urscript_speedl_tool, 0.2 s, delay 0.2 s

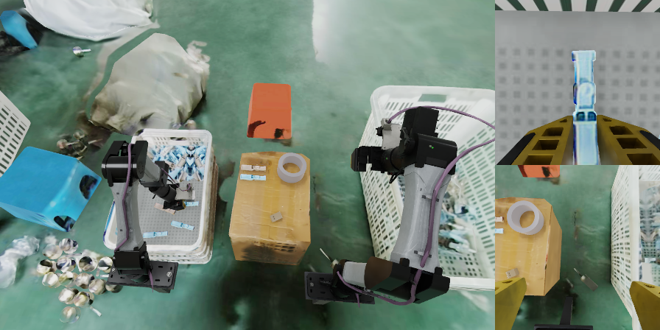R 360 642 404, 3 89 46, 100 1 -7, 94. L -261 1108 489, 41 91 1, 5 -1 -100, 18. Camera 1252, 1 85 53, 100 -1 0

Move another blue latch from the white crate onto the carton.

speedl(in_tool([0.000, 0.000, 0.000, 0.00, 0.00, 0.00]), a=5) # right
rq_move(0) # right
speedl(in_tool([0.118, 0.003, -0.208, -0.06, -0.01, 0.04]), a=5) # left
rq_move(255) # left
